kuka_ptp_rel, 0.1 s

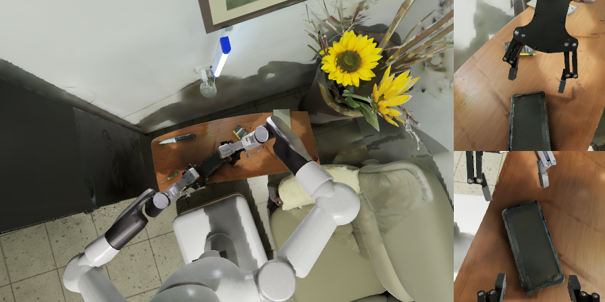R joints 77 57 -102 -75 44 -8 62, 419 -196 65, -7 69 -72, 100 10 0, 68. L joints -48 33 75 -105 -53 46 -1, 378 -70 65, 27 -64 -72, -92 -39 0, 68. Camera 336 -197 1308, 8 -1 -100, -31 -95 -1

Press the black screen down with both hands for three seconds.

R: PTP_REL {A1 0.15, A2 0.29, A3 0.04, A4 0.19, A5 0.05, A6 -0.16, A7 0.31}
R: GRIP(69.4)
L: PTP_REL {A1 0.11, A2 0.69, A3 -0.14, A4 -0.65, A5 -0.06, A6 0.02, A7 0.10}
L: GRIP(69.3)
